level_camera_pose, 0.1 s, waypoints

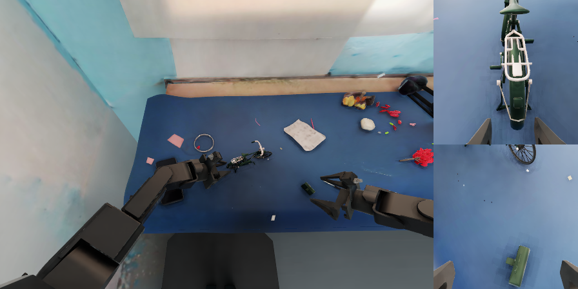R 326 550 153, -61 64 47, 60 0 80, 85. L 34 595 244, 83 46 33, 37 0 -93, 35. Base. Camera 624, 0 87 50, 100 0 0
R582637288439564547560500580085 L509649311583546533537500407035 B500500500

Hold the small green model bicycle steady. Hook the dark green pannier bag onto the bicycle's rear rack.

R584638289431565532541498591085 L508649311582546533537501407035
